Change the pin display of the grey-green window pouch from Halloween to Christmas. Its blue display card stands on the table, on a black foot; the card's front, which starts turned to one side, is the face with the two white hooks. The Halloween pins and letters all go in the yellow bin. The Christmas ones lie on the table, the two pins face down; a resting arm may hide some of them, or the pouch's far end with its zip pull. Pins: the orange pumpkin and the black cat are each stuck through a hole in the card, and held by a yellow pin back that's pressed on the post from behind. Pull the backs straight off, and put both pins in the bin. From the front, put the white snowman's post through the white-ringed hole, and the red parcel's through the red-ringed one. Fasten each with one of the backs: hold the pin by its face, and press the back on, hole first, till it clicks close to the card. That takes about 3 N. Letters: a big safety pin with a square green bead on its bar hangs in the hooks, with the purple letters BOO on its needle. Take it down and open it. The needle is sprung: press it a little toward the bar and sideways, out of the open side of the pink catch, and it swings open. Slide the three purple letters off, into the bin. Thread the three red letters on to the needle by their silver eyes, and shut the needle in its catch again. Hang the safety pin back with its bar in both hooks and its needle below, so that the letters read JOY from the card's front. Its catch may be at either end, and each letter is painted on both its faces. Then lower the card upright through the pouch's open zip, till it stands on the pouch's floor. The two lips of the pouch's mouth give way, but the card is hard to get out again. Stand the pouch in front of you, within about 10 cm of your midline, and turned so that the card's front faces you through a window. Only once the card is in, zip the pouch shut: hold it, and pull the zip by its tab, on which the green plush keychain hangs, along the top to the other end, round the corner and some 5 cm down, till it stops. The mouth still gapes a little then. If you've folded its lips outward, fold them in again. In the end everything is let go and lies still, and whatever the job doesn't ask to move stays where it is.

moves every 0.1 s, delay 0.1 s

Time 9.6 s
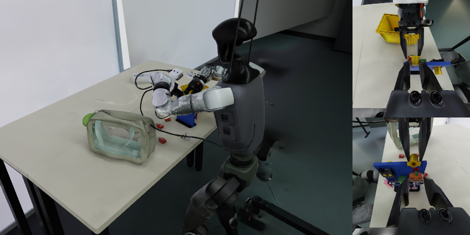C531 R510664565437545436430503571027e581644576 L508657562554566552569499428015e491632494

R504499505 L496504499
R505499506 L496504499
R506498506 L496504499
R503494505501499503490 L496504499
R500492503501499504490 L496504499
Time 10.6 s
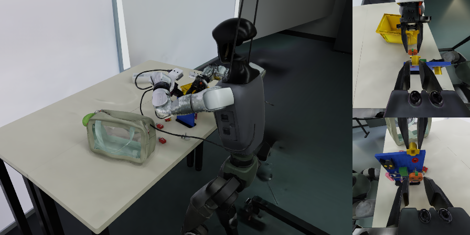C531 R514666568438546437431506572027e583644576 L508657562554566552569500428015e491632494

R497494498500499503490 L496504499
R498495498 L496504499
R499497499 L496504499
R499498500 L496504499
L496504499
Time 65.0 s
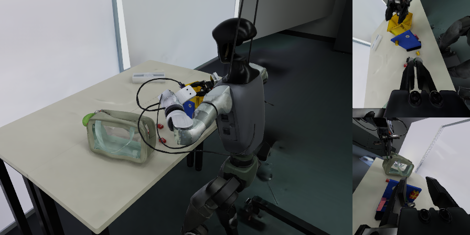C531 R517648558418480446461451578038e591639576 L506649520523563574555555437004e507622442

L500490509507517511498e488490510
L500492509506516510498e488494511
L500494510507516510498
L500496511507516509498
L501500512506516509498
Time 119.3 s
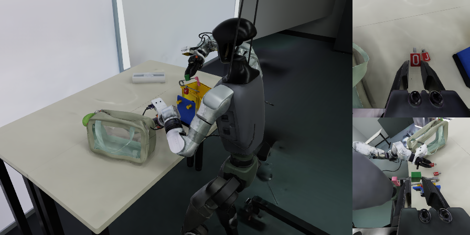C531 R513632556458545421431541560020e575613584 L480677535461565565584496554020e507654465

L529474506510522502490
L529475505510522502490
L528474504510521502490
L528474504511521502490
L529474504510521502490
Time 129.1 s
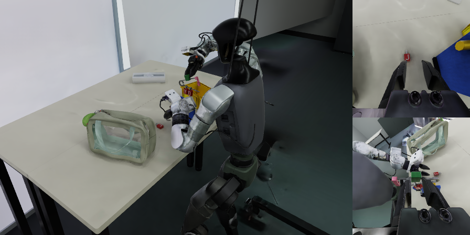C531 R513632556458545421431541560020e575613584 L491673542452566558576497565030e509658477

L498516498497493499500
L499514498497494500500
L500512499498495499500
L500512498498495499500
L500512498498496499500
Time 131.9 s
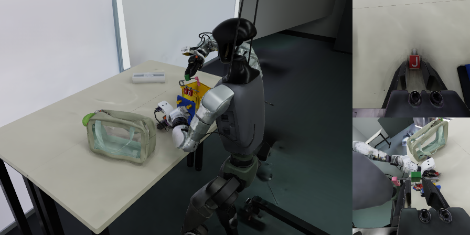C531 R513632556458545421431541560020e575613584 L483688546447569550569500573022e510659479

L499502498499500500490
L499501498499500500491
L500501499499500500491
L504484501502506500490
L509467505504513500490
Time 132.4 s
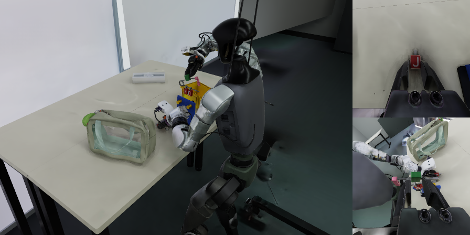C531 R513632556458545421431541560020e575613584 L483688546448569550569501572020e510659479

L513463505507519501490
L515468505509521501490
L517478502509521501490
L518480502510521500490
L517481501510521501490
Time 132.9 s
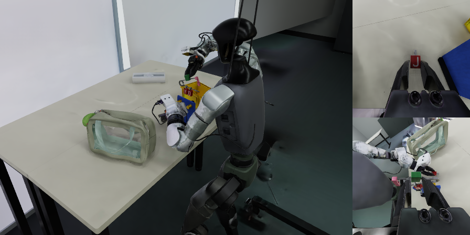C531 R513632556458545421431541560020e575613584 L488679546464565567586497550020e505655473

L515481500510520502490
L515479501510520501490
L515480501510520501490
L515480500510521501490
L515481500510521502490
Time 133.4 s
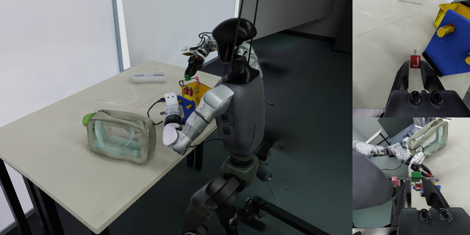C531 R513632556458545421431541560020e575613584 L496673545487557581598492521020e502649465

L515481499510521502490
L516481499510520502490
L516480498510520502490
L518479498510521502490
L519478497510521502490
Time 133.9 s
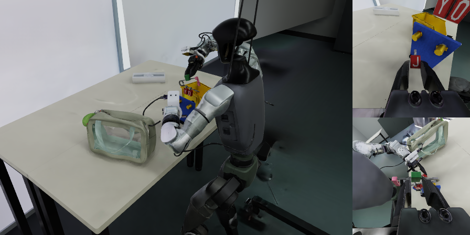C531 R513632556458545421431541560020e575613584 L503667544514547587599492489020e500644460

L520477496509520502490
L523474495509520503490
L527472494510520503490
L533467492510521503490
L537463490510521502490
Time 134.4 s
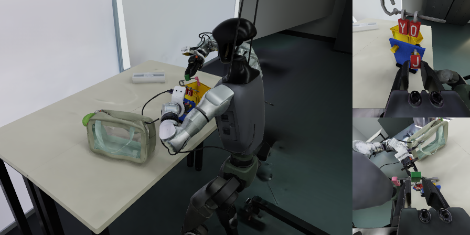C531 R513632556458545421431541560020e575613584 L514659542539538584591496459020e499641458

L541459489510521502490
L544458488510521501490
L529472491506514501490
L514486495503507500490
L502495499
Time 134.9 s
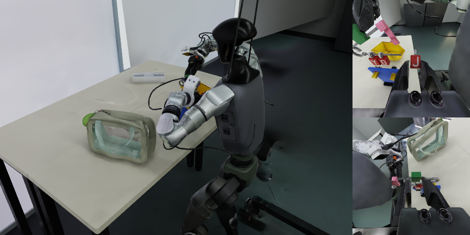C531 R513632556458545421431541560020e575613584 L529645538560530574577504436020e496637459

L500496500
L499496500
L499496501
L499496501
L499498500
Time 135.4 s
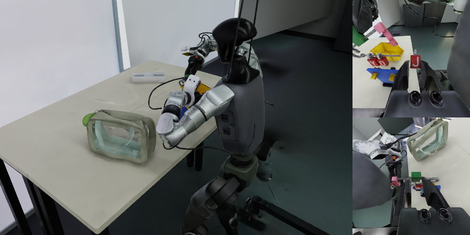C531 R513632556458545421431541560020e575613584 L530645538561530573576504435020e496637459

hold
hold
hold
hold
L498502502
L496504503499500500490
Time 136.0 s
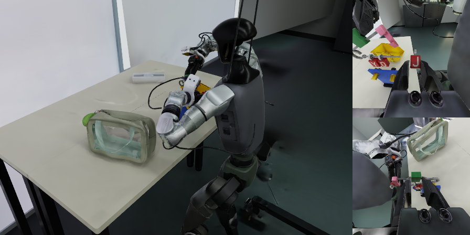C531 R513632556458545421431541560020e575613584 L529644538561529574576504435020e496637459

L494505505
L495505505498501500490
L495505505
L495506504
L495506504498501500490
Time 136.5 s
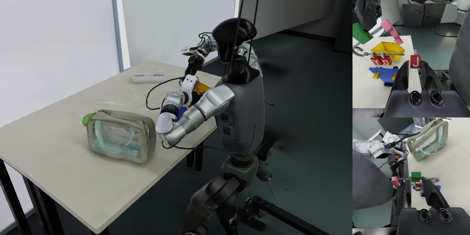C531 R513632556458545421431541560020e575613584 L527646540562530573576502435020e496638461

L495505505
L497503504
L499502502
L498500503
L496499505
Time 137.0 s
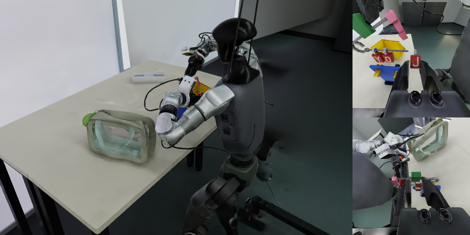C531 R513632556458545421431541560020e575613584 L526647541562531572575501434020e495638462

L496500505
L496500505
L496499505
L497499504
L496499505
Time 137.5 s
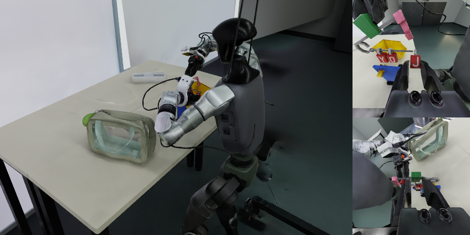C531 R513632556458545421431541560020e575613584 L524647542562531572575501434020e495638464

L496499506
L497499505
L495500505
L495499506
L493499507
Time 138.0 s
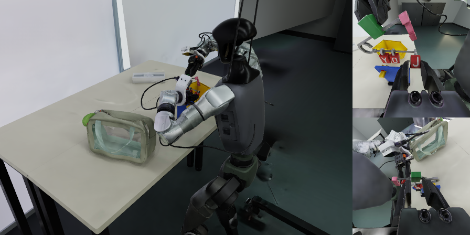C531 R513632556458545421431541560020e575613584 L522647544563531571575501434020e494639466

L496499505
L496500505
L495499506
L494499508
L496499506
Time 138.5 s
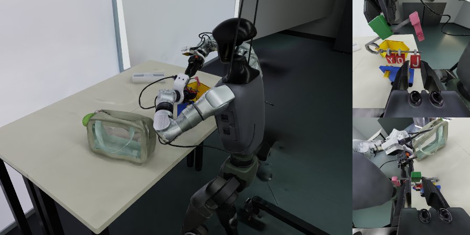C531 R513632556458545421431541560020e575613584 L520647546563531571575501434020e494639468

L496499505
L496499505
L494499507
L496499506
L498499503
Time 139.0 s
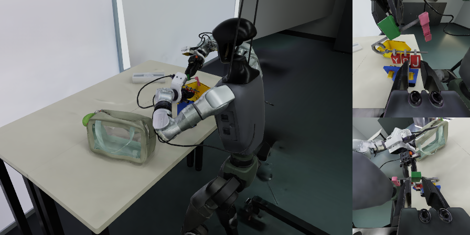C531 R513632556458545421431541560020e575613584 L518647548563531572575500434020e493639470

hold
hold
hold
hold
hold
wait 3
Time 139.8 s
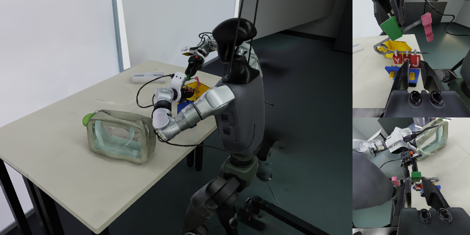C531 R513632556458545421431541560020e575613584 L517647549562531572575501434020e493639471

R501501498504500504490 L499499500501501499490
R503502497508500509490 L498498500503501499490
R504502495511500513490 L497497499501503497490
R504502494511500514490 L496496498500505496490
R504502493511499514490 L495495498497506495490
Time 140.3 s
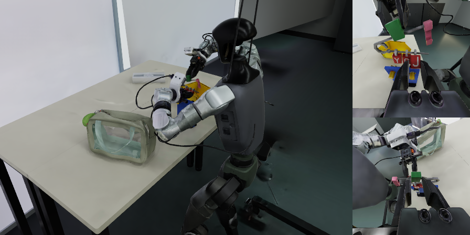C531 R515633556453547426428528564020e580612584 L517647548565531570573500432020e493639471

R504502494512500514490 L496494498496506494490
R504503495512500514490 L497494499495504495490
R504505495512500513490 L498494499495502495490
R502503496508499509490 L498492500491500492490
R501503498504499504490 L499489500488499488490
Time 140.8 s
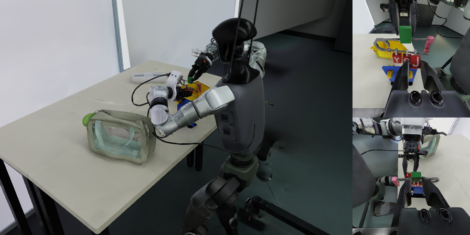C531 R516635554442548434426503567020e588611582 L516645547572531562568490427020e491637474

R501502500 L499491500489499489490
R501504501 L500493500493499491490
R501504501 L500496501497497495490
R501504501 L501496502499496498490
R501503501 L503496503502493500490
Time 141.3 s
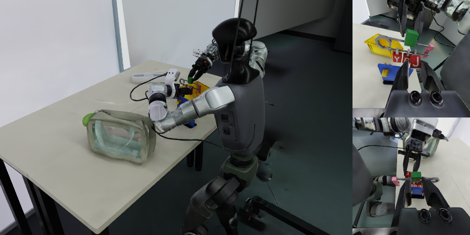C531 R516634553441548434425499566020e588611582 L516644547574530560567473431020e490635476

R501502501 L504497504503491501490
L504498504505491503490
L503499504506492504490
L501500502509496508490
L500501501512499511490
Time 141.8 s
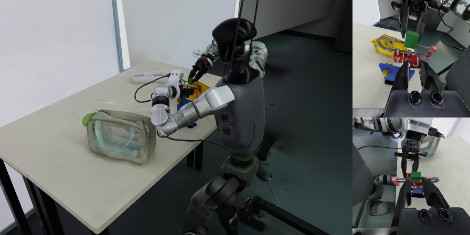C531 R517635553442549434425500566020e588611582 L518645549566531569575478438020e491637473

L499501501512501512490
L499502501510501510490
L499502500509501508490
L500501500506501505490
L500501499503501503490
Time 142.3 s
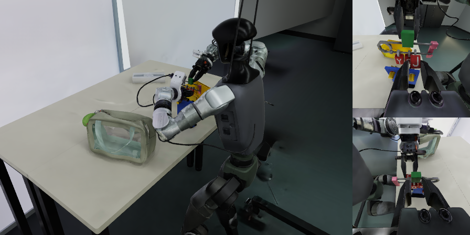C531 R517635553442549434425500566020e589611582 L517646549561530573577498436020e493639471

hold
hold
hold
hold
hold
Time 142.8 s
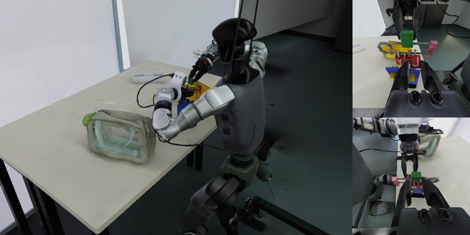C531 R517635553442549434425500566020e589611582 L517646549561530573577500436020e493639470

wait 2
L503500497
L506500495
L506499496
L504499498
L502499500500500499514
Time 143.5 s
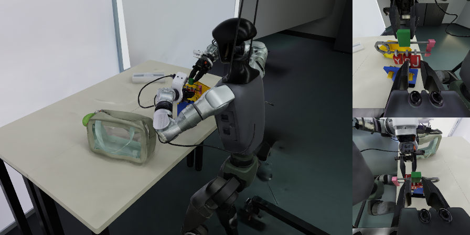C531 R517635553443549434424500565020e589611582 L519646548561531573577501436020e493639469

L501499500500500499511
L501499500500500499508
hold
hold
hold
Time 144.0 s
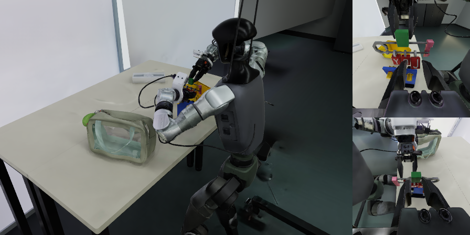C531 R517635553443549434424500565020e589611581 L519646548561530573576500436030e493639469

R506503513500501500490 L491497493499500501500
R513505526500503500490 L482495486497501503500
R514506533501504500490 L478494483497501503500
R509518524502503500490 L483499495495501505500
R505531515 L488504506493502508500
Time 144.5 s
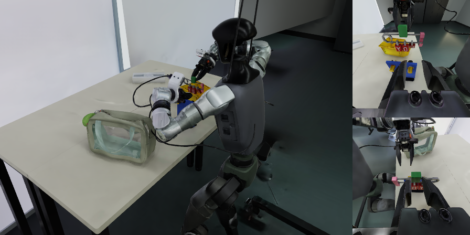C531 R520637560440548436427500568020e592610580 L514645543561535571576500435030e493635467

R504534510501501500490 L491509510491502509500
R500535505 L491515510489501509500
R498535502 L491515510489501509500
R498536500501501500490 L491514511490501509500
R500525501 L492511507493500506500
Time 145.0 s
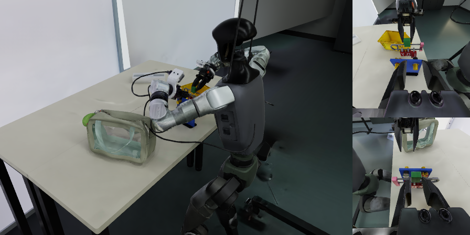C531 R520652563439548436428500569020e591616581 L512648547560550563572501431030e489632474

R500520500 L492509506494499505494
R500518500 L493507505495500505494
R500520499 L494506506495500505500
R501517500 L494505505496500504500
R501514500 L495504505496500504500
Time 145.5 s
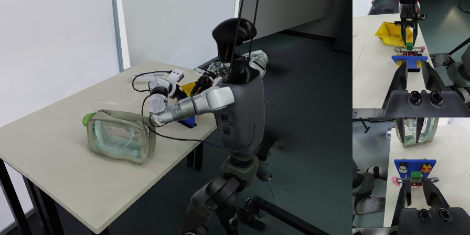C531 R520660563438548438429500570020e589621582 L510651550557558558571500430025e488630479

R501512499501500500490 L495503504497500504500
R501511498 L495503504498500503500
R501511498 L495503503498499503500
R501510498 L495502504498500503500
R501509499 L496501504498500503500
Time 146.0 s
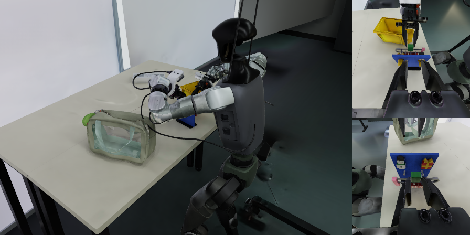C531 R519665563438548438429499571020e589623582 L510653551556562555571499429025e488629481

R502506499 L496500503
R502503499 L496500502
R502502499 L496499501
R502502499 L496499502
R502502499 L497499502
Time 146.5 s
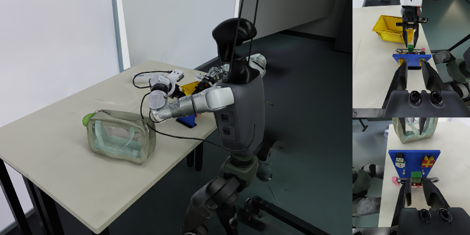C531 R519666563438548439429499571020e588624582 L509653551555564553570498429025e488628483

R502502499 L497499501
hold
hold
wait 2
L508507509
L515513516501501501500
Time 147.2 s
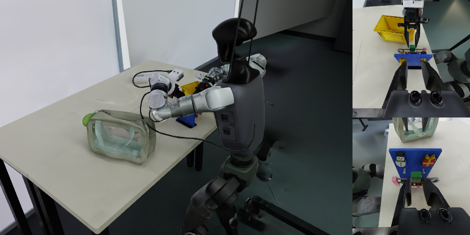C531 R520666563438549438429499571020e588624582 L509653552555564554571499429025e488628483

L515514516
R494500494500501499490 L506513507
R490500489500502499490 L500512501498499500500
R490501489 L499510499
R492501491 L500506499
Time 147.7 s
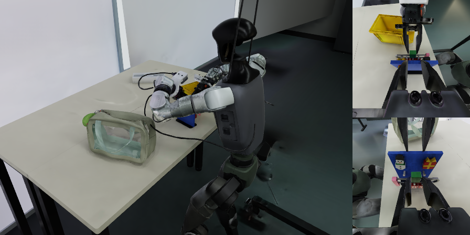C531 R518666561438549439430499571020e588624582 L513657556555565553570500428025e489631487

R493500494 L501505499
R492499493 L501505499
R492500493 L501505499
R494500494 L501505499
R497500497 L501505498
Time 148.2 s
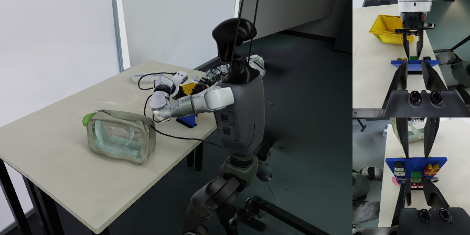C531 R515667558437549440430500572020e586625582 L513658556555564553569501428025e489631487

R498499499 L500505498
R498502499 L500504498
R498505499 L500504498
R499507500 L500505498
R499506501 L500505498
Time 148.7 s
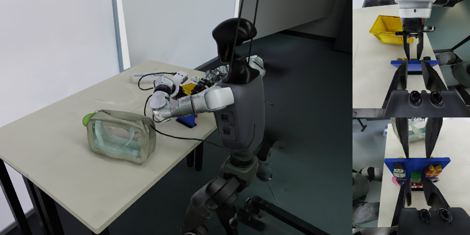C531 R515668558438549439430500572020e585626582 L513657556555564554569501428025e489631487

R499504501 L500504498
L500504498
L500505498
L500504498
L500504498
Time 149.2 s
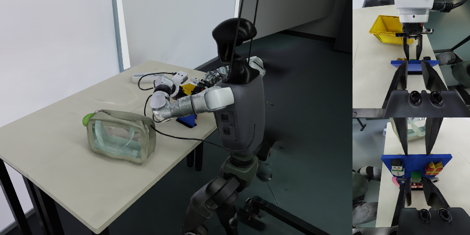C531 R514669558438549440430500572020e585627582 L513657556555564554569501428025e489630487

L500505498
L500505498
L500504498
L500504498
R500500499 L500505498
R500500500500501500514 L495493494499500501500
R500499499500500500508 L490482490500502503500
R509492507501498499500 L482479482499506509510
R518485517501497499500 L477478478500511513510
R515484516 L482486482500509511506
